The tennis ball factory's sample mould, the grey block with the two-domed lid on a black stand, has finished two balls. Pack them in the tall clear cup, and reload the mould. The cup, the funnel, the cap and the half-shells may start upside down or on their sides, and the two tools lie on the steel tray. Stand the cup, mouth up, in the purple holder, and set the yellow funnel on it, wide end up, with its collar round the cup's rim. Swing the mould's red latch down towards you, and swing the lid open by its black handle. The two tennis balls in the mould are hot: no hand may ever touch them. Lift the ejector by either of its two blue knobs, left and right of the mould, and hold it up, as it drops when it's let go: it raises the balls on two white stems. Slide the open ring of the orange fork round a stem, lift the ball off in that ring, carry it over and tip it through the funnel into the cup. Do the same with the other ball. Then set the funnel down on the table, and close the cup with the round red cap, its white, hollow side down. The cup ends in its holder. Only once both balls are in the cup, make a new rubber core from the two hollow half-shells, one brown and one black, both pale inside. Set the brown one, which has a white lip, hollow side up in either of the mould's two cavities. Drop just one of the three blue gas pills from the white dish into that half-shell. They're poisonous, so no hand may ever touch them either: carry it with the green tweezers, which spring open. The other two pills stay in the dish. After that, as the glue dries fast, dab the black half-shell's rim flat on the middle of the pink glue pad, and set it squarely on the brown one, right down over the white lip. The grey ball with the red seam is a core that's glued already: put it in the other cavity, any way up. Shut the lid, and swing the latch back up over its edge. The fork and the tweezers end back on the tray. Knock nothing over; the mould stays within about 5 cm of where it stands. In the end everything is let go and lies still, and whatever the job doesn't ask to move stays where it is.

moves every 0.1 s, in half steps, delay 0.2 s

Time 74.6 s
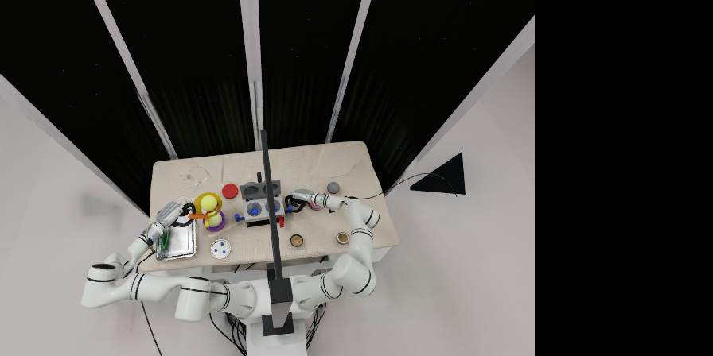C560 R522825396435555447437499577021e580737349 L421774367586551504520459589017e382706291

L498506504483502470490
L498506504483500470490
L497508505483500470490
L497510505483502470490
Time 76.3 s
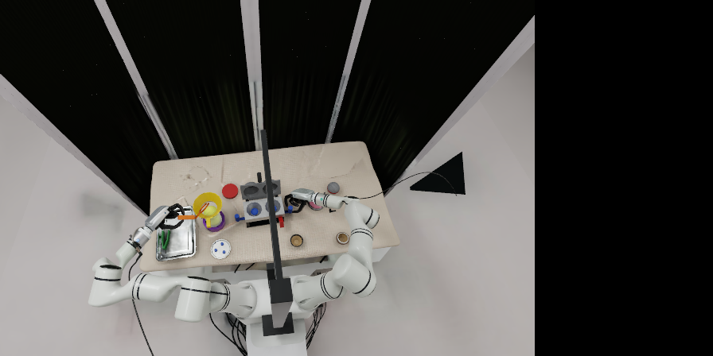C560 R522824397434554448437498577034e580738349 L408771363594533507506462592017e381714290

R516490510 L445518470515484531490
R529478523 L452536472514486533490
R537472529 L456548474514486533490
R532476523 L464570475512484534490
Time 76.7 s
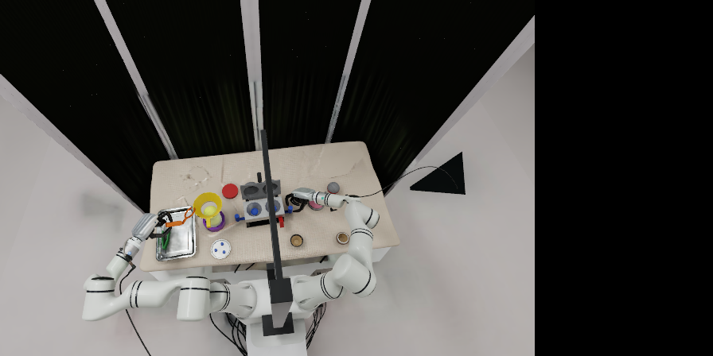C560 R524822398434554447436498577034e580738349 L397775356582553522507453588017e381713282

R523484515 L470586476511484535490
R512494506 L482594481508486535490
R505498503 L489594486506486533490
L495568491504490520490
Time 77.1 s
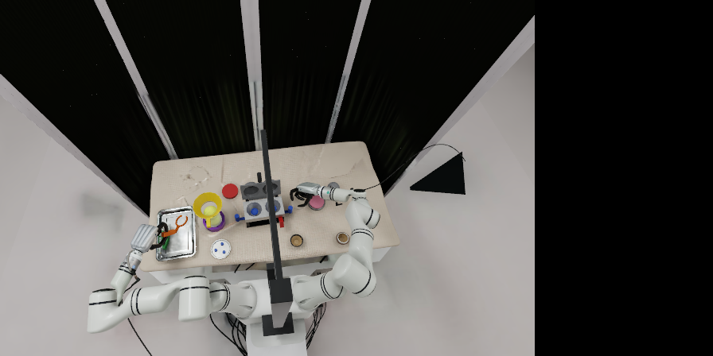C560 R529819402434554447436498577034e581738349 L391789352564569533512448585017e381719276

L498546494502494512490
L496520498502496506490
L499506498
hold
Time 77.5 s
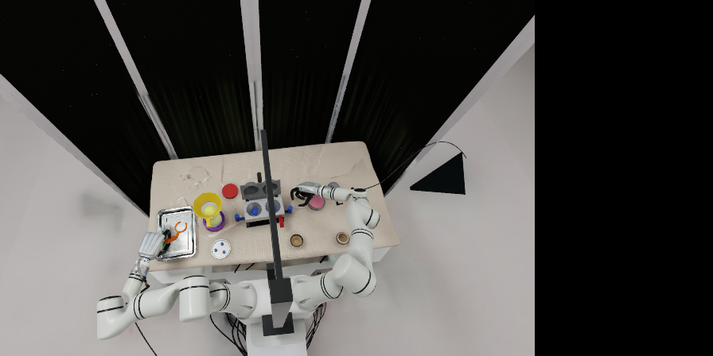C560 R529819402435554447436498577034e581738349 L390802350551577539515448584017e383728273

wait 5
L502530499502498512490
L506558498504496520490
L510554497500496513490
L506544498500496510490
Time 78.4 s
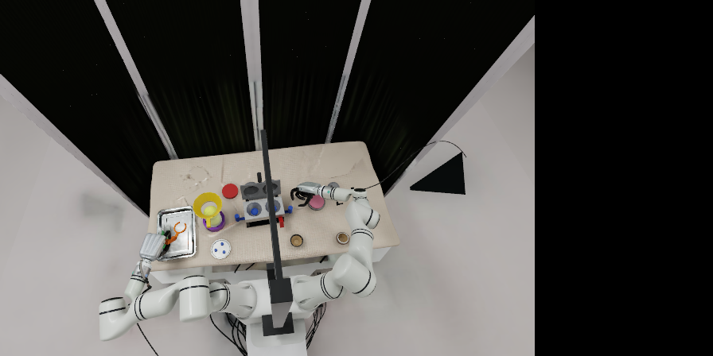C560 R529819402435554447436498577035e581738349 L389806350545579541517447583017e384731272

L502540499502496509490
L506534498501498504490
L506526501
L503522500
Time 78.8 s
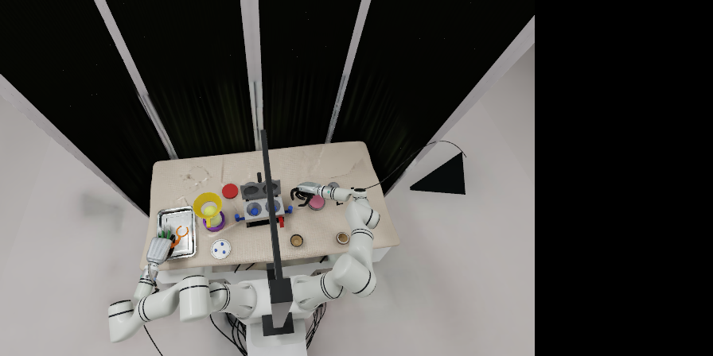C560 R529819402435554447436498577035e581738349 L390815350538582542518448584017e387739272

L506520501
L506510501
L507510502
L504512502
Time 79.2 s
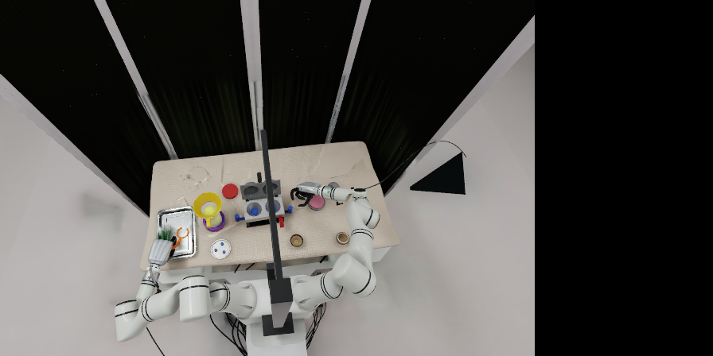C560 R529819402435554447436498577035e581738349 L390820350537582543518448583017e389745272

L506514501
L506514501
L506512501
L506508501500502500529
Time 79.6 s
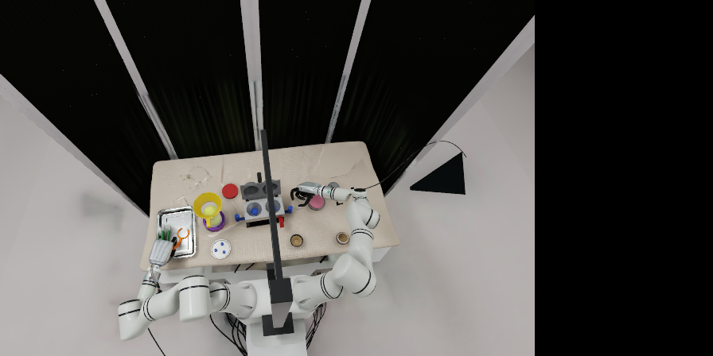C560 R529819402435554447436498577035e581738349 L390822350537582543518448583017e390747273

L506506498497502500529
L506506498497502500519
L502502499500500500506
hold
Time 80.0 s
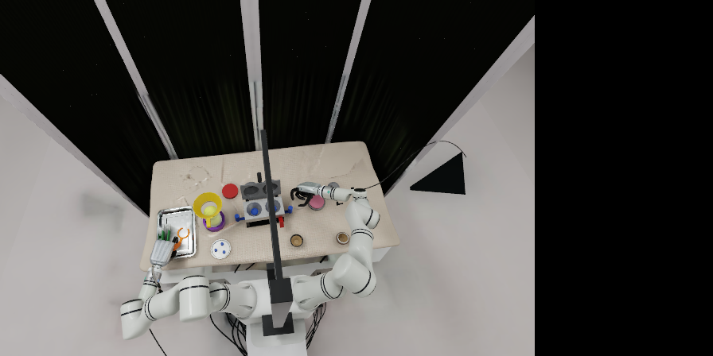C560 R529819402435554447436498577035e581738349 L391823350538582543518448583035e391748273

hold
hold
hold
hold
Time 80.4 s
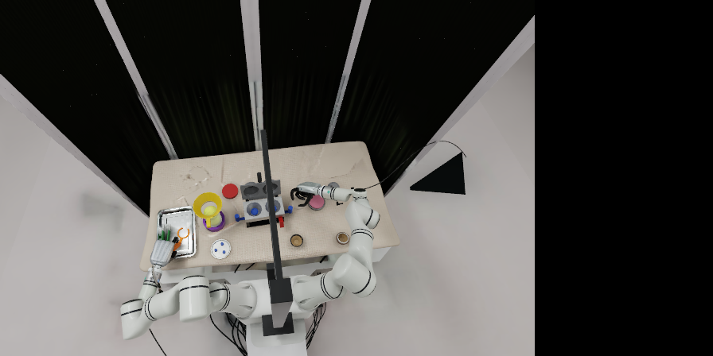C560 R529819402435554447436498577035e581738349 L391823350538582543518448583036e390747273

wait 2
L499490493
L499482486
L493466475500502503500
L493456469498504504500
L504448479500512510500
L514446491500518516500
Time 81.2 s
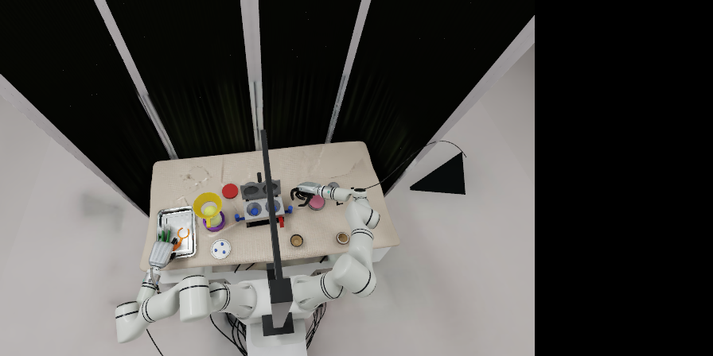C560 R529819402435554447436498577035e581738349 L391817346538582543520448583036e388741271

L537434511500530523500
L553424527500542531500
L567414535499550537500
L571410537499552540500
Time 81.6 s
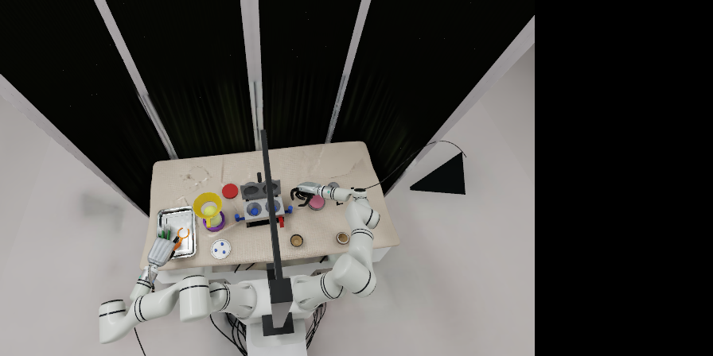C560 R529819402435554447436498577035e581738349 L398803347532588536545452576036e383724274

L576416536500554538500
L577424538502554540500
L580440538503554542500
L580452538504552543500
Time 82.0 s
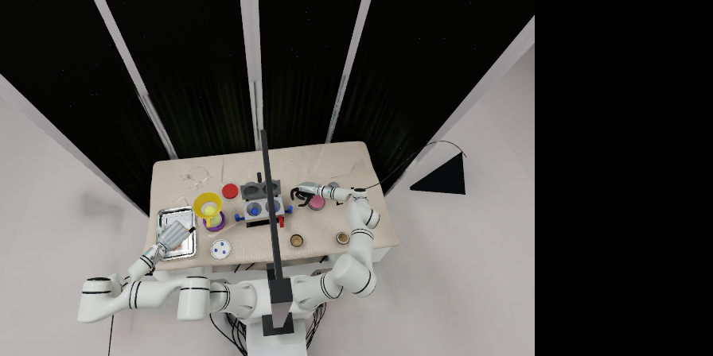C560 R529819402435554447436498577035e581738349 L415786355519595526580470551036e383701284

L571476533503546539500
L560490529503540536500
L539502520503526526500
L524500514503516516500
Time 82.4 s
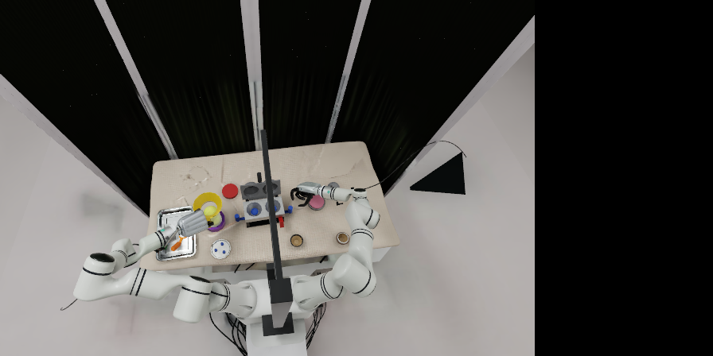C560 R529819402435554447436498577035e581738349 L430781361501597524598493521036e388688294

L508502507501506507500
hold
hold
hold
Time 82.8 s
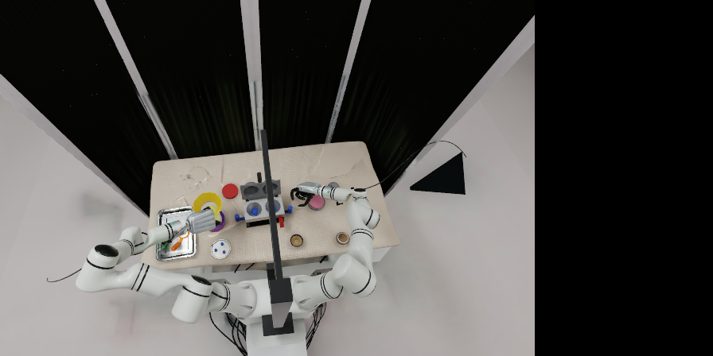C560 R529819402435554447436498577035e581738349 L433781363497597526599499514036e390685297

L498510501
L498520501
L500528503
L498528504
L498524504
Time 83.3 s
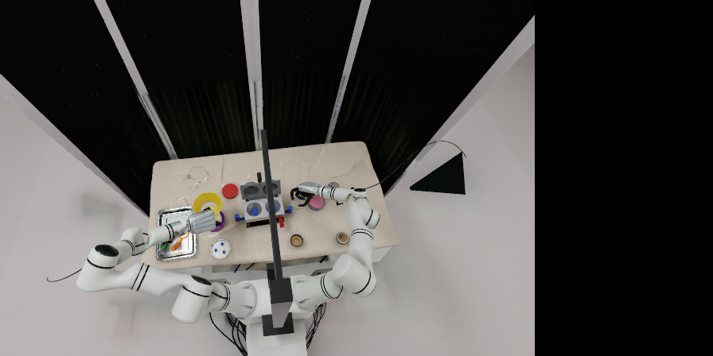C560 R529819402435554447436498577035e581738349 L433783363497597526599500514036e389687298

L498512501
L498510501
L498514504
L500516503
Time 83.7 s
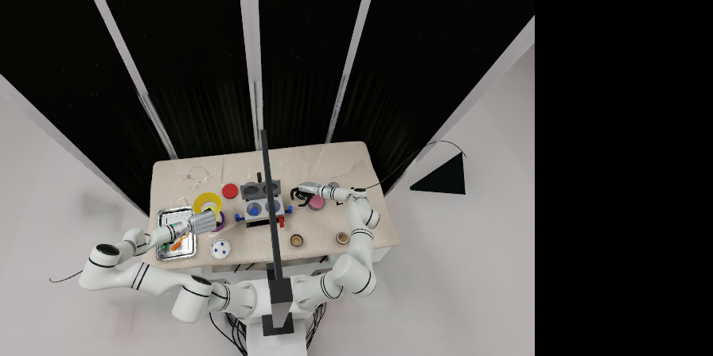C560 R529819402435554447436498577035e581738349 L433787364497597526599500514036e388691299

L500516503
L500516503
L498510501
L500504500500502500461
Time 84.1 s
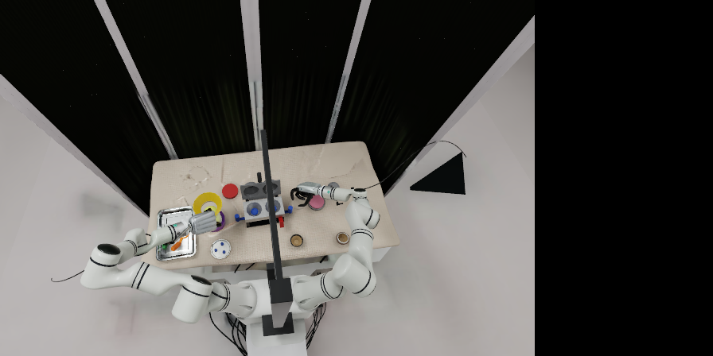C560 R529819402435554447436498577035e581738349 L433789365497597526599500514036e388693300

L500502500500502500461
L502500499500500500491
L502500499500500500490
L502500499500500500490
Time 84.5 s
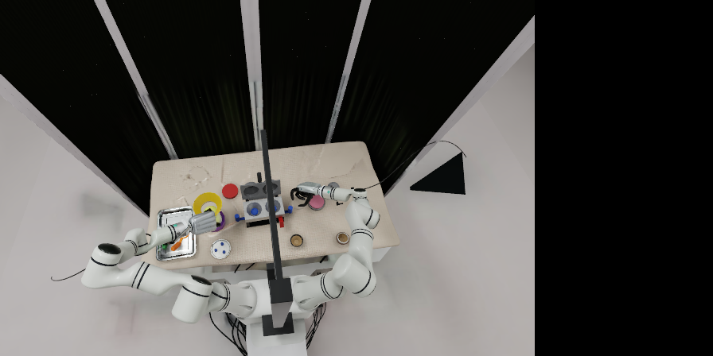C560 R529819402435554447436498577035e581738349 L433790365497597526599500513015e387694301

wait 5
L498488501
L498476501
L493460516502498499490
L487450529502496499490
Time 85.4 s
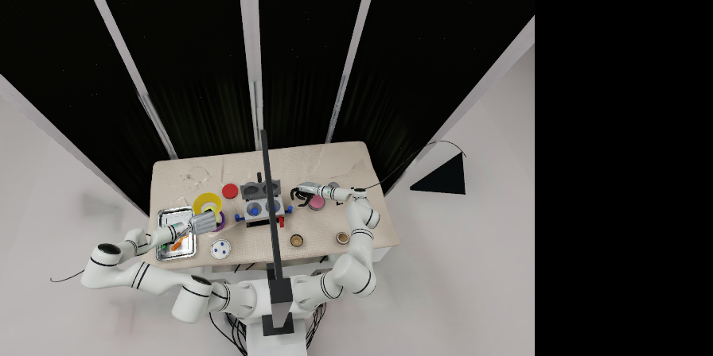C560 R529819402435554447436498577035e581738349 L432788365496597525599500514015e388692300

L466466563504488499490
L452486590504484499490
L445516601502480499490
L447534603500478497490
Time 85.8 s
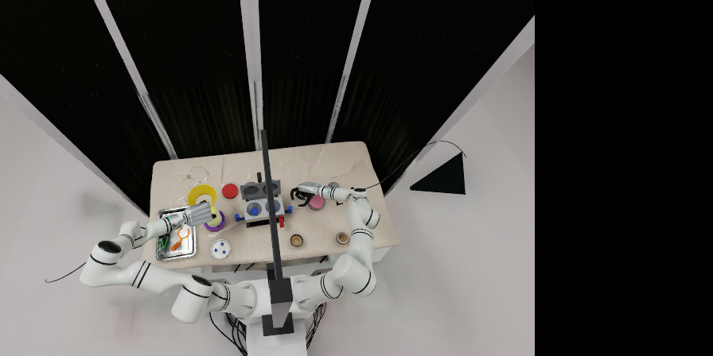C560 R529819402435554447436498577035e581738349 L425782376495596526598499522015e389692303

L450558597497474497490
L453572595496474498490
L467576573496478498490
L478572559499482498490
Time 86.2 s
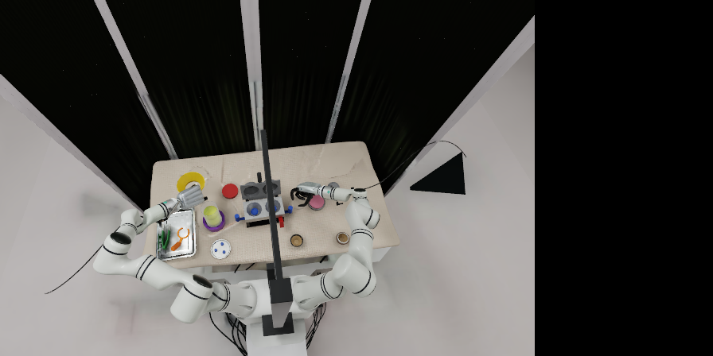C560 R529819402435554447436498577035e581738349 L413793397492597523592498540015e390703312

L489554537499486498490
L495534522498492501490
L499514511
L501504507
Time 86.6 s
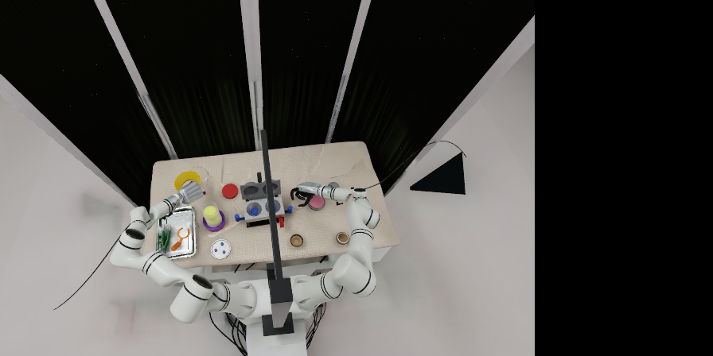C560 R529819402435554447436498577035e581738349 L410803405489597521588499548015e392714319

hold
hold
hold
hold
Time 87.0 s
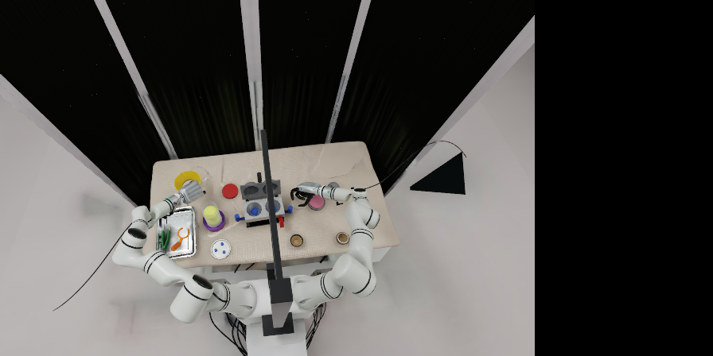C560 R529819402435554447436498577035e581738349 L409805406489597521587500549015e393718320

L499524514502492499490
L493550526503486500490
L493560526500486500490
L495542519500490500490
L502534512
L504532505501496502490
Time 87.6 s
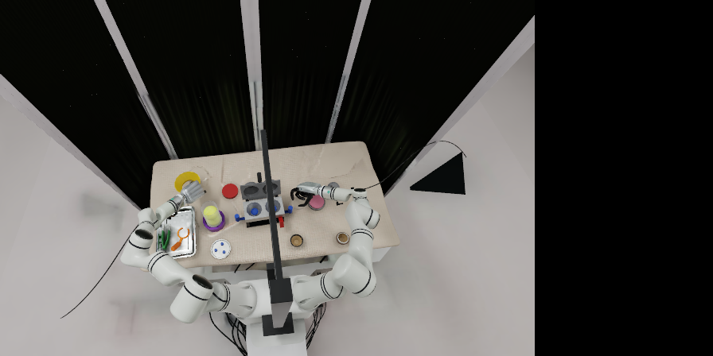C560 R529819402435554447436498577035e581738349 L408814410486597521583499556015e395725322

L507530502
L504526502
L498514501
L502512499
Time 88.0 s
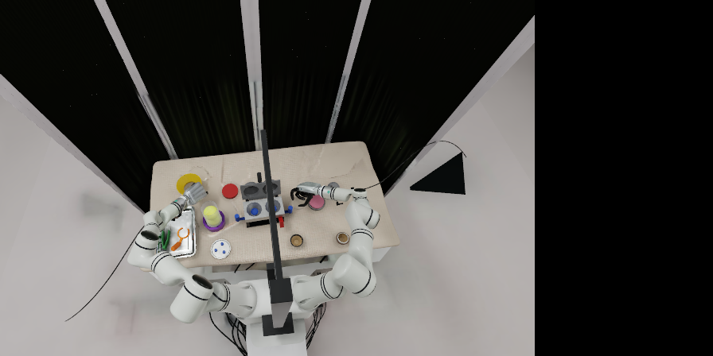C560 R529819402435554447436498577035e581738349 L408820412485597521581500558015e397731323

L500512500
L502516499
L503516497
L503516497
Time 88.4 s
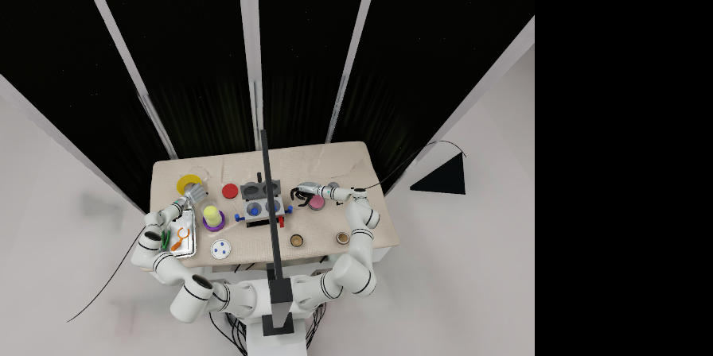C560 R529819402435554447436498577035e581738349 L408823412485597521581500558015e398734323

L502514499
L500508500500500500533
L502502499500500500533
L502500499500500500520
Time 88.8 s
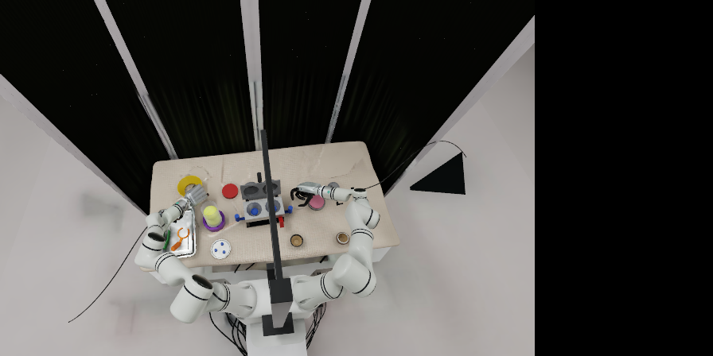C560 R529819402435554447436498577035e581738349 L408825412485597521581500558019e400736323

L499500498500500500506
L496498501
L496498501
hold
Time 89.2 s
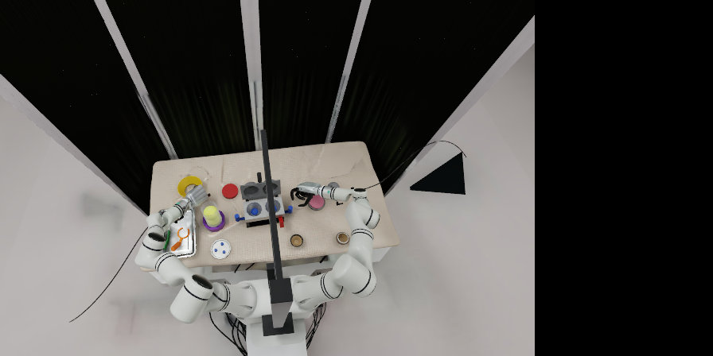C560 R529819402435554447436498577035e581738349 L409825411486597521582500558038e400736323

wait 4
L500486497
L503474495
L510456500497496497500
L520448502493494495500
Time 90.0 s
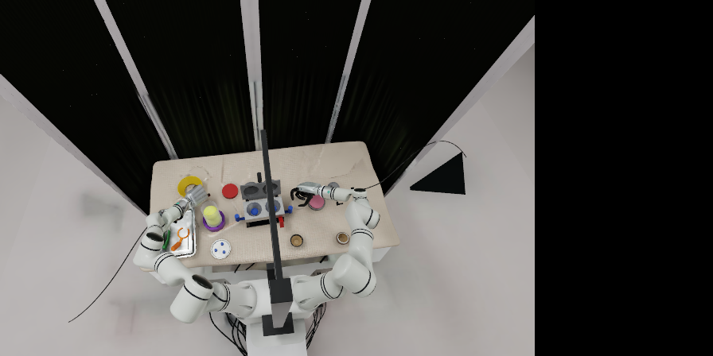C560 R529819402435554447436498577035e581738349 L410823411486597521582499557038e398732323

L539454523488488489500
L554468538482482484500
L584496553475474479540
L600516563469466474540
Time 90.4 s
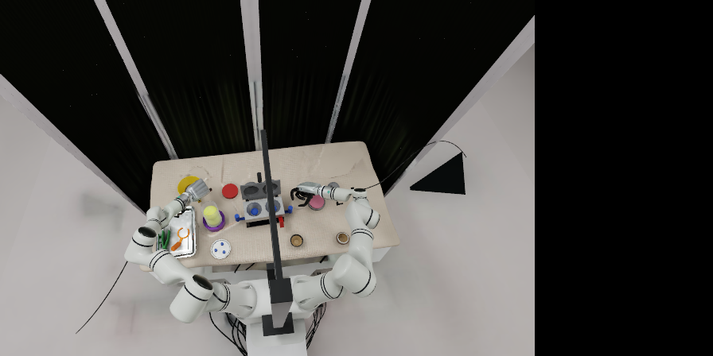C560 R529819402435554447436498577035e581738349 L417814414494599511576498565038e400724327

L601538552473470476540
L587548540481476482530
L559544519487482487516
L538530508493492495506
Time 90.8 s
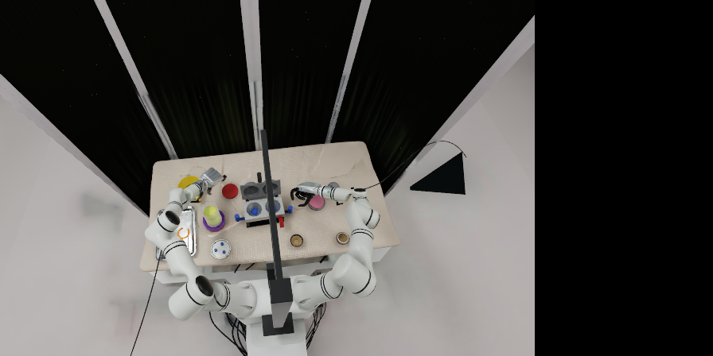C560 R529819402435554447436498577035e581738349 L435819426514599492556499583097e415725338

L515516503
L507508499
L503504497
hold
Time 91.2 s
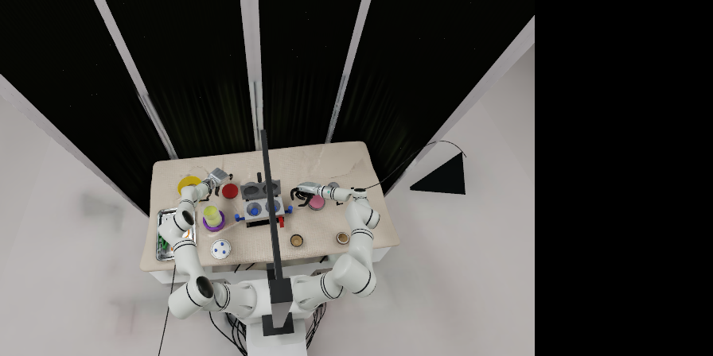C560 R529819402435554447436498577035e581738349 L440823427517598490553499585100e422730341

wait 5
L520506502
L534510504
L531506503
L514512501
L506520501
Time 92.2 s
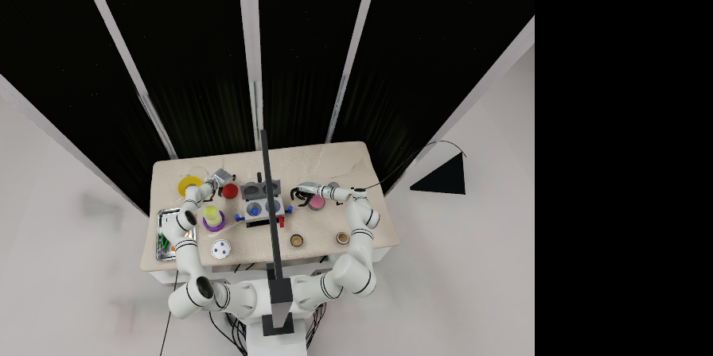C560 R529819402435554447436498577035e581738349 L444825427516598490554500584100e424732341

L506524498
L502514496
L502510496
L502510499
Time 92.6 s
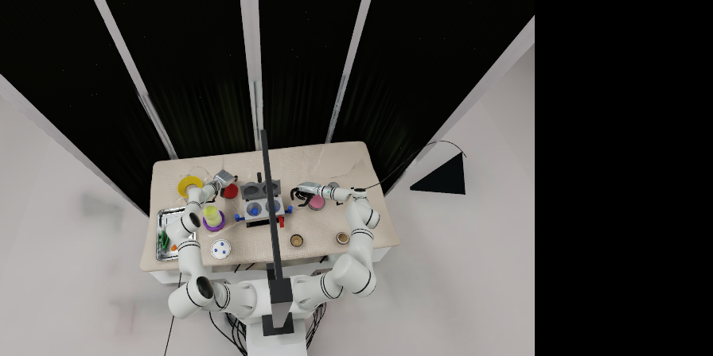C560 R529819402435554447436498577035e581738349 L445828427516598490553500585100e427735341

L503514497
L502516496
L502516496
L502510499
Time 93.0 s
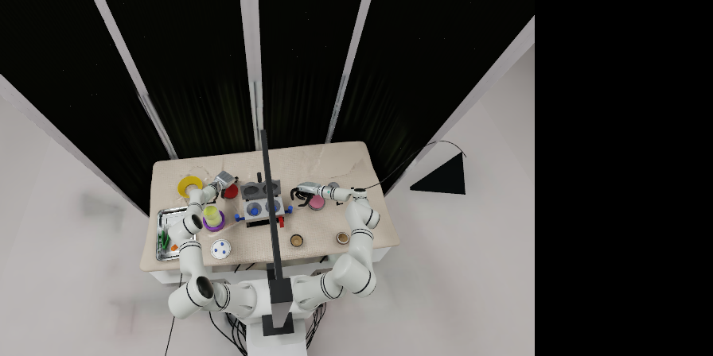C560 R529819402435554447436498577036e581738349 L446830427516598490553500585100e428737341

L501510494500502500462
L501510492498502501462
L500510490497500500487
L498510491497500500489
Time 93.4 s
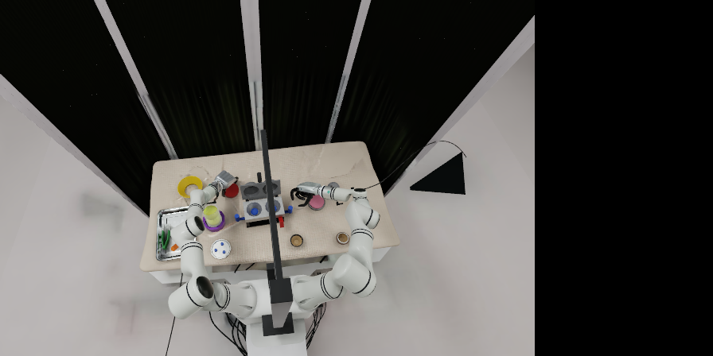C560 R529819402435554447436498577036e581738349 L446830428517598491553498585082e429739340

L498510491498500501489
L498510491498500501489
L497510490
L495510491
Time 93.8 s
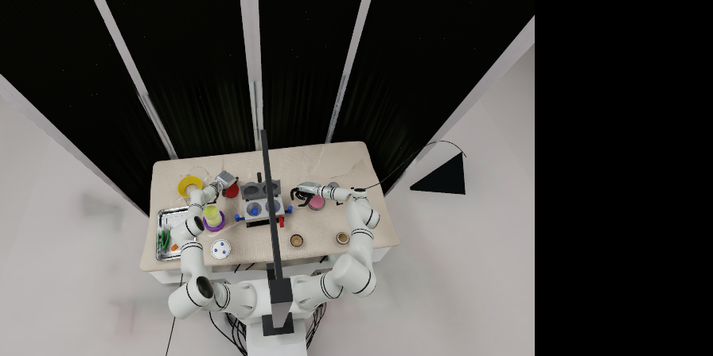C560 R529819402435554447436498577036e581738349 L446830428517598492553498585082e429739340

L495510491
L497510493
L497510493
L498510491
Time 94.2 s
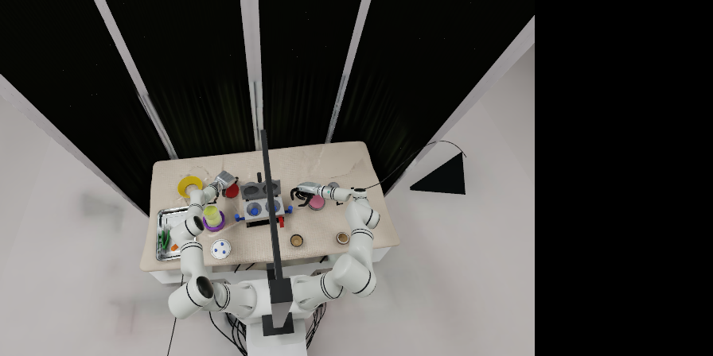C560 R529819402435554447436498577036e581738349 L446830428517598491553498585082e429739340

L498510491
L498510491
L498510491
L498498491
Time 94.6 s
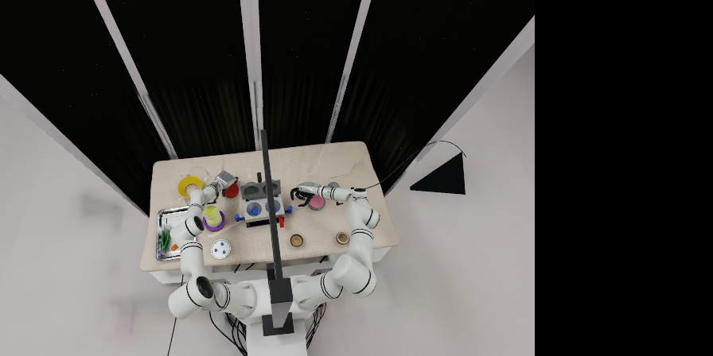C560 R529819402435554447436498577036e581738349 L446830428517598491553498585082e428738340

L498484491
L494452489500506500490
L491422492503510500490
L481392487506516501490
L478384469506526501490
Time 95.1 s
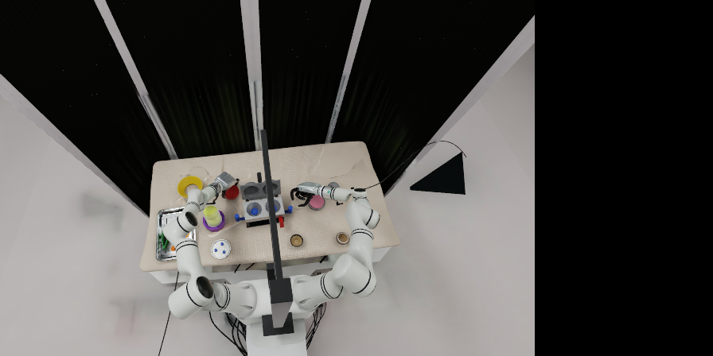C560 R529819402435554447436498577036e581738349 L447826424515598489557500582082e423730341

L478376456510530502490
L473380445512528506490
L476400439511522504490
L473420442509520505490
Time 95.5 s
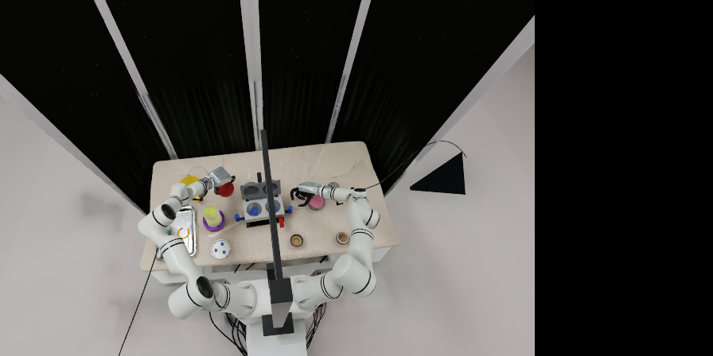C560 R529819402435554447436498577036e581738349 L443800414510599492574498568082e410707335

L482450455505514503490
L485466476505508503490
L493486488
L496492498
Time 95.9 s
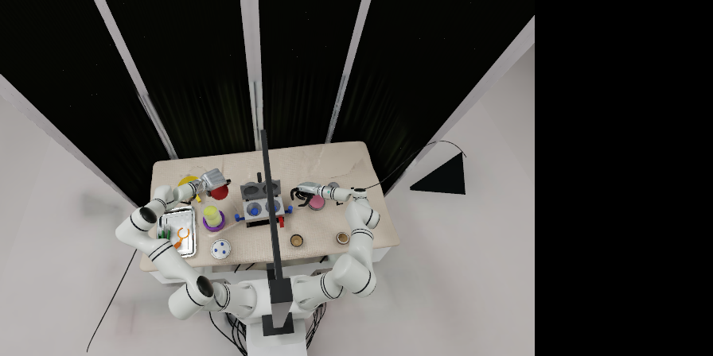C560 R529819402435554447436498577036e581738349 L439789404506600495581498559082e404695328

L500494500
L501494502
L500496503
L500496503
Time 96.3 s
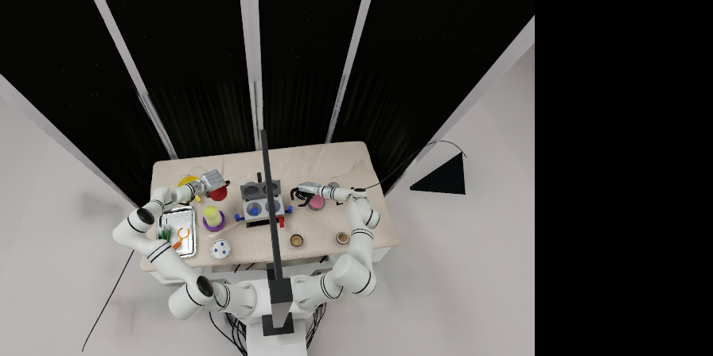C560 R529819402435554447436498577036e581738349 L439789404506600495581498559082e403693326

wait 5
L490488475503506500490
L478476448507512502490
L472474440505512503490
L474486439505512503490
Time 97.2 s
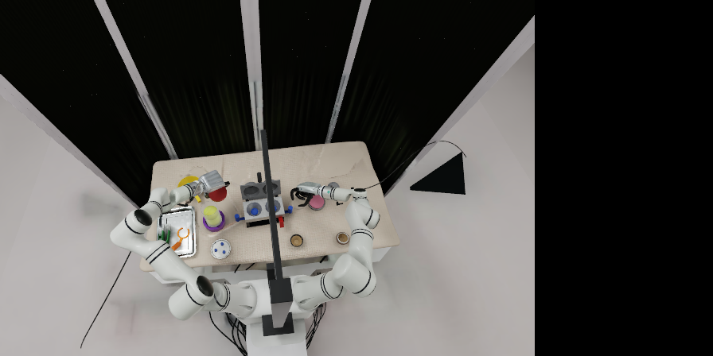C560 R529819402435554447436498577036e581738349 L438787401506600498583497556082e402692324

L473496435505512506490
L474502436502510506490
L485512466503506503490
L494526487
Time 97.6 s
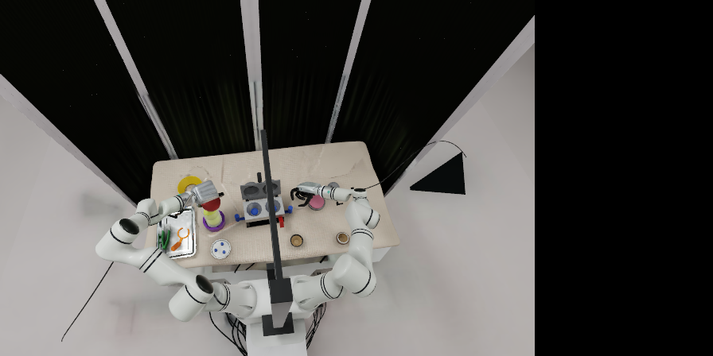C560 R529819402435554447436498577036e581738349 L432784386501600502588498547082e397688315

L501534494
L502534499
L496522508
L493510516
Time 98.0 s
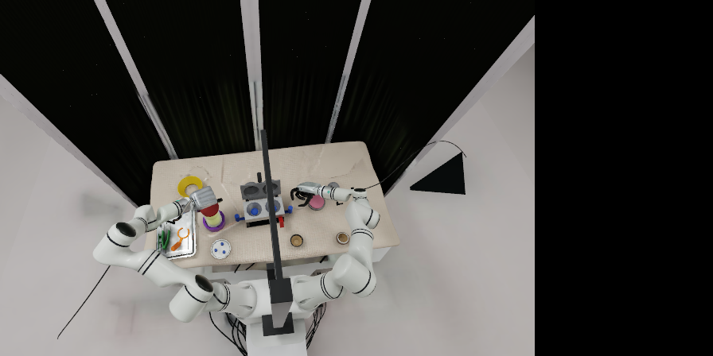C560 R529819402435554447436498577036e581738349 L431789385501600502589498546082e395690314

L494504512
L500508503492500496490
L501510502487500493490
L501512502484502493490
